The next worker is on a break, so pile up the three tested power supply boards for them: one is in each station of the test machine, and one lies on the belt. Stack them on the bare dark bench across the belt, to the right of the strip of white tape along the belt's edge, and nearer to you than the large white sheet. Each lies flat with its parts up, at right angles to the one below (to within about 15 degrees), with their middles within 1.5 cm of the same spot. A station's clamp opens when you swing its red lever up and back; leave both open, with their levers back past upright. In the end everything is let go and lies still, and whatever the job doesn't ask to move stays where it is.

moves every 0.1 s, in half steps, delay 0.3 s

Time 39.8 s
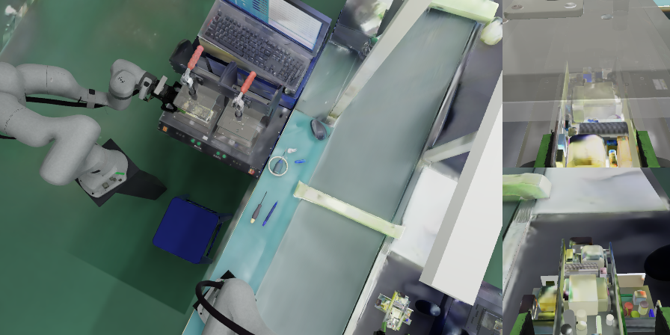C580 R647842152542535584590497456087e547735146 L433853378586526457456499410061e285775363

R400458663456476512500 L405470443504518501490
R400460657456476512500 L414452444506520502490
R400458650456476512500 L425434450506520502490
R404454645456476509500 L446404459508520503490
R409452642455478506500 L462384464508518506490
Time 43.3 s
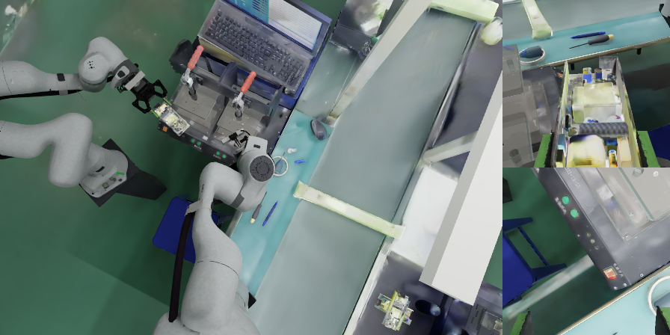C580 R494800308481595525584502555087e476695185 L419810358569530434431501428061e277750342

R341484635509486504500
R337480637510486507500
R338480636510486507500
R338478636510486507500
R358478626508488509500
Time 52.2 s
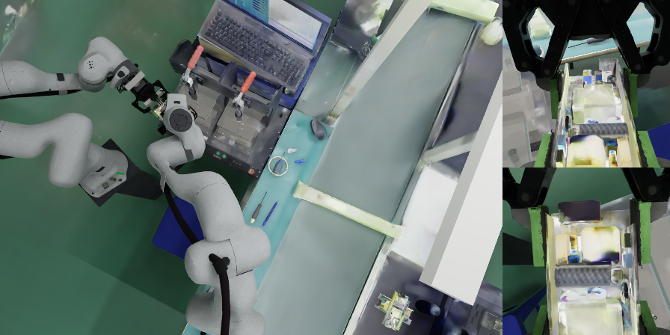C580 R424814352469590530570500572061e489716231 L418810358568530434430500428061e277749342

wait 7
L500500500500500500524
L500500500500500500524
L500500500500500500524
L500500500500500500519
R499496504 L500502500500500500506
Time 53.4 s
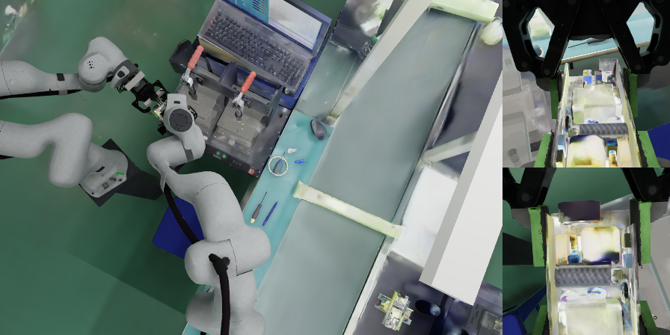C580 R424814352469590530570500572061e489716231 L418810358568530434430500428063e277749342

R499494504
R499494504
R499494504
R499496504
R499498504
hold
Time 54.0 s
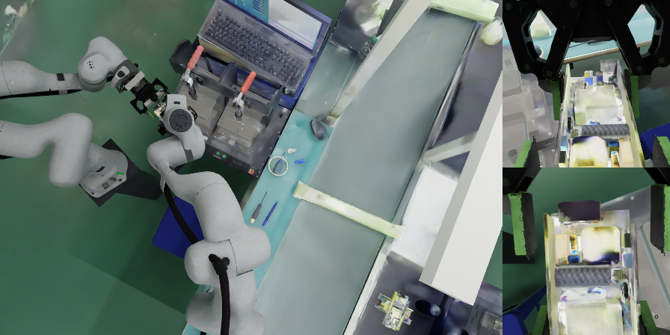C580 R424814351469590530570500572061e489716231 L419810358568531434430501428084e277749342

hold
R509498494 L492498507
R519496485 L486496515
R544492458500502500490 L466486534
R564488433 L447478553
R588484408499504502490 L430462572502494504500
R602482397 L423448584505488506500
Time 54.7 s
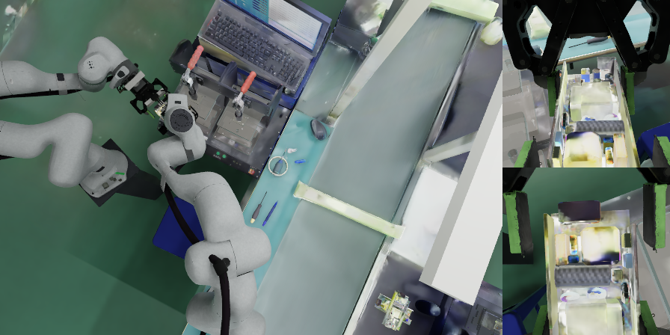C580 R426813352470590531570500571061e490715229 L418810358568530434430500428084e277749341

R623488392501506498490 L422426589509472514500
R637494393499508494490 L423412590512458524500
R654504401499514492490 L428404584514448531500
R665508410496516489490 L430406575516444535500
R670510416496518489490 L442424559514448534500
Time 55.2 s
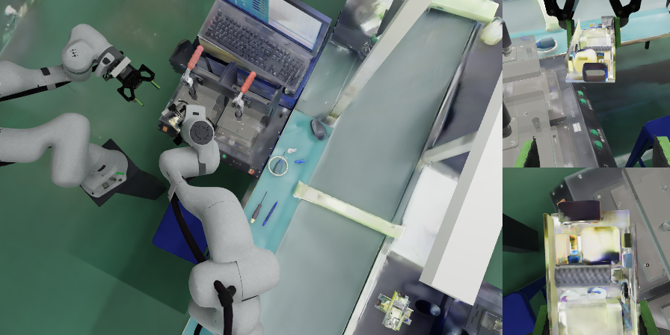C580 R442810338468590529573504568061e494707217 L407802371573534440437501423084e275747331

R669508420494518488490 L457442550513454533500
R668506422493518490490 L474466538509466524500
R667504424491518488490 L487482527505476519500
R668504425490516490490 L498498519500486513500
R667502426492516491490 L503508512500492510500
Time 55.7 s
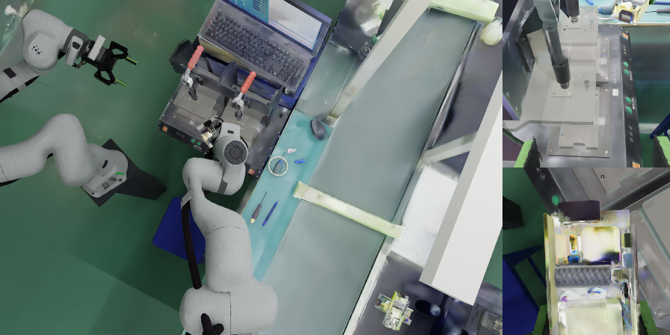C580 R473813324476593528581503559061e491699202 L395784384580551470464501407084e275741305

R664502427493518492490 L503512510500496507500
R663502426493520492490 L503512510500496507500
R659504420495524494490 L501512508500496507500
R657504416495526494490 L501512508500496507500
R656504408493530492490 L501512506500498507500
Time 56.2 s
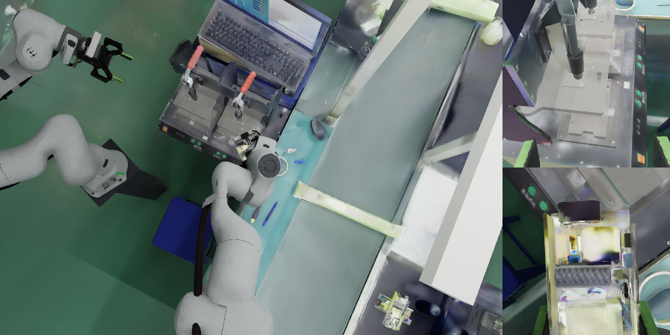C580 R506816310485596523588502547061e488697195 L393781386580555476471501404084e277739300

R655504402493532492490 L502508504
R653506396493536492490 L500504503
R651506391494542491490
R648506386494548491490 L496498502
R643506385497552490490 L496496502
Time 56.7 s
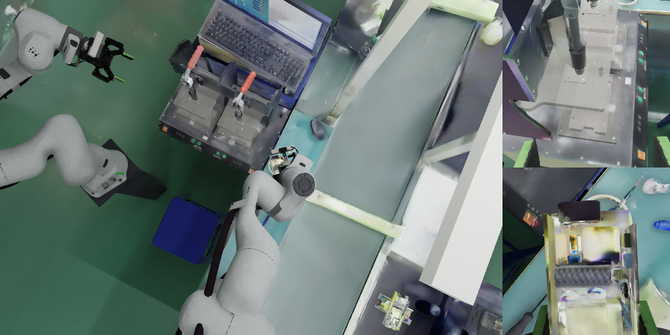C580 R533818297491597522596502529061e490696193 L394782387579557477472500404084e278737300

R641506381500558490490 L497494500
R636508378500560490490 L500494500
R633508373501564488490 L500494500
R630508370501568488490 L501494498
R627508368503570490490 L501494498
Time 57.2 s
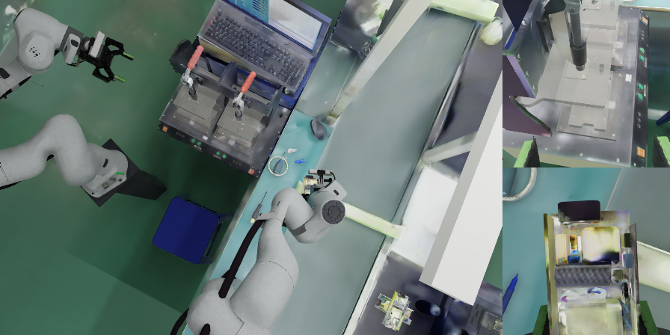C580 R564821274501598521600500493061e493696189 L393783387578558478473499404084e279735300

R623508365503572490490 L500494500
R623510365504572491490 L500494500
R625514366504572491490 L501494498
R625518369504572491490 L501496498
R628524372505572494490 L502496497
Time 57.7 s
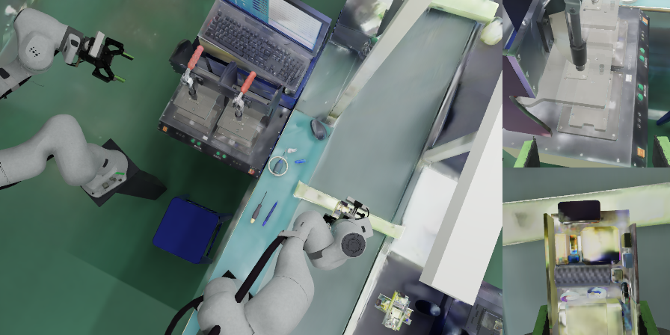C580 R589822249515597519586497448061e497696186 L393783388578558478473500404084e279735300

R633526375505572494490 L502496497
R641526379506570495490 L502496497
R645526379506570492490 L501496496
R645526379506570492490 L500498497
R645528377506572492490
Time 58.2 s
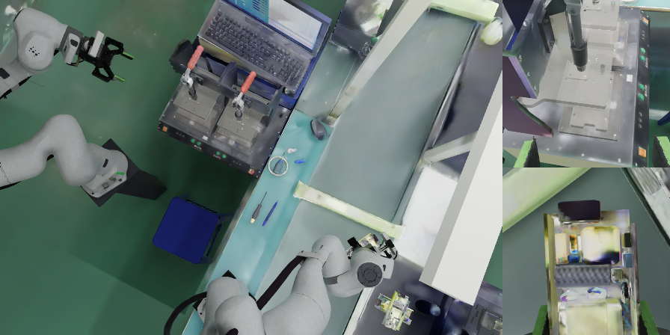C580 R610823222526596510550496414061e503697182 L393783388579558478473500404084e279735300

R643528375506572492490
R637530368503570492490
R629534362502568491490
R605538353499564492490
R585542346498560493490
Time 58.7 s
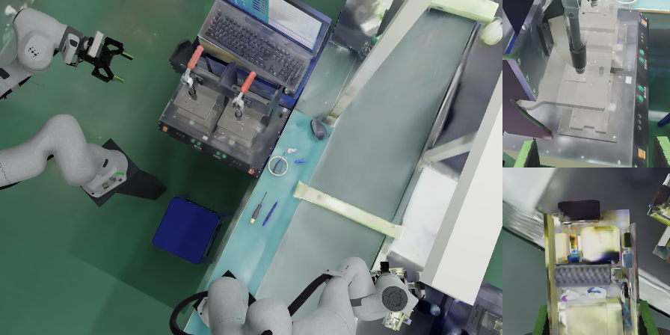C580 R633825197532595500503499400061e517701179 L394782387579557477472500404084e278736300

R558560371495548494490
R543578397494534495490
R531592446492518497490
R525598481494506498490 Le496508502
R522586501494498498490 Le496508502
